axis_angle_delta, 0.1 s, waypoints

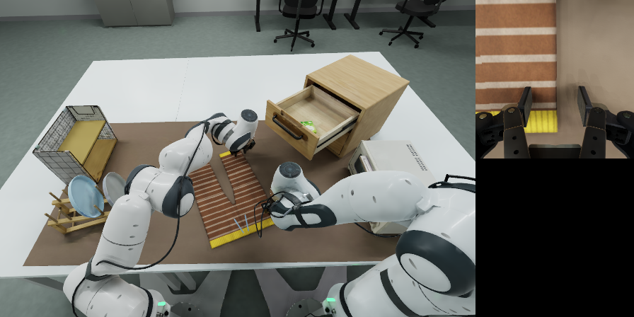R 352 -144 17, 9 3 -100, 33 -95 0, 52. L 693 0 15, 25 11 -96, 35 -94 -2, 50. Camera -123 12 956, 64 0 -77, -2 -100 -2

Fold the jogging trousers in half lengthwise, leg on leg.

right position: 0.0 -0.1 -0.1; rotation: -0.12 -0.31 0.94 2.1; gripper: 5.2
left position: 0.3 -1.2 0.3; rotation: -0.13 -0.99 0.06 2.3; gripper: 5.1
